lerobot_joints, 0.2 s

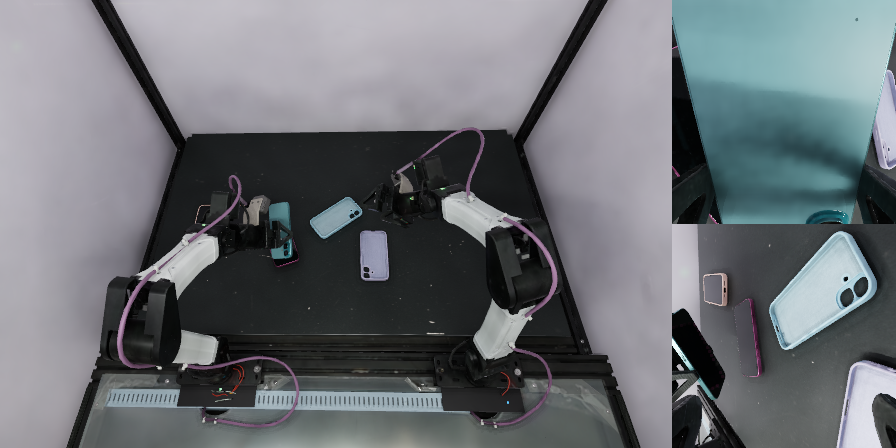R joints 17 103 67 -19 -42 33, 378 -73 124, 22 77 -60, 8 -63 -78, 93. L joints -6 81 44 -21 32 -11, 315 182 101, 40 -57 -72, -22 -82 53, 71. Camera -156 -1 940, 52 3 -86, 1 -100 -3
{"right_j1.pos": 17.1, "right_j2.pos": 102.6, "right_j3.pos": 67.2, "right_j4.pos": -18.5, "right_j5.pos": -42.5, "right_j6.pos": 32.9, "right_grip.pos": 100, "left_j1.pos": -6.5, "left_j2.pos": 80.7, "left_j3.pos": 44.3, "left_j4.pos": -20.9, "left_j5.pos": 31.6, "left_j6.pos": -10.7, "left_grip.pos": 76}

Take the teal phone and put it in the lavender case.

{"right_j1.pos": 14.5, "right_j2.pos": 102.3, "right_j3.pos": 64.3, "right_j4.pos": -2.2, "right_j5.pos": -54.0, "right_j6.pos": 32.4, "right_grip.pos": 100, "left_j1.pos": -8.1, "left_j2.pos": 83.5, "left_j3.pos": 44.3, "left_j4.pos": -4.2, "left_j5.pos": 43.3, "left_j6.pos": -15.9, "left_grip.pos": 32}
